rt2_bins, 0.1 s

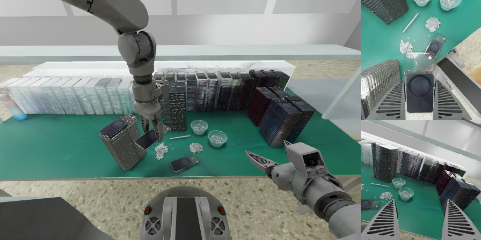R 107 -271 292, 92 -3 -40, 10 -95 30, 119. L 207 142 261, 0 0 -100, -62 -79 -1, 73. Base. Camera -225 26 688, 78 0 -63, 0 -100 0

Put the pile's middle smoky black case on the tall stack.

0 128 128 128 128 128 128 2 127 130 131 127 128 130 110 128 128 128
